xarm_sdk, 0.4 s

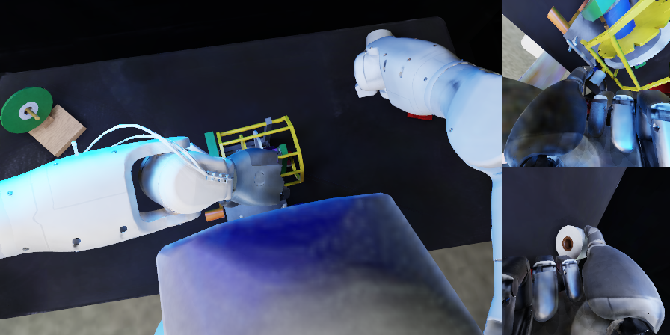R 614 -342 34, 50 18 -85, 21 92 32, 60, tips -55 -60 203, -53 -135 203, -26 -75 100, -5 -78 94, 13 -85 83. L 293 2 181, 15 -7 -99, 18 -98 10, 26, tips -43 78 196, -43 113 197, -25 76 99, -4 78 94, 15 84 84. Camera 175 37 814, 25 -3 -97, -13 -99 0
right.set_servo_cartesian([613.6, -341.8, 34.3, 159.5, 25.1, 158.0])
right.set_gripper_position(528)
right.move_thumb(-54.6, -60.2, 203.5)
right.move_index(-53.5, -134.8, 203.3)
right.move_middle(-25.6, -75.4, 100.1)
right.move_ring(-4.7, -78.0, 93.8)
right.move_little(13.4, -84.8, 83.3)
left.set_servo_cartesian([293.2, 2.0, 181.1, 174.1, -7.6, 11.3])
left.set_gripper_position(232)
left.move_thumb(-43.3, 78.3, 195.6)
left.move_index(-42.9, 113.2, 196.5)
left.move_middle(-24.6, 76.4, 99.2)
left.move_ring(-4.3, 78.5, 94.1)
left.move_little(14.8, 84.1, 84.0)

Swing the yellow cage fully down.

right.set_servo_cartesian([584.1, -281.9, 99.7, 158.2, 24.8, 177.9])
right.set_gripper_position(141)
right.move_thumb(-54.6, -60.1, 203.5)
right.move_index(-53.3, -134.4, 203.4)
left.set_servo_cartesian([292.7, 5.6, 200.5, 173.7, -7.0, 12.3])
left.set_gripper_position(355)
left.move_thumb(-45.7, 73.5, 197.1)
left.move_index(-44.8, 118.6, 198.1)
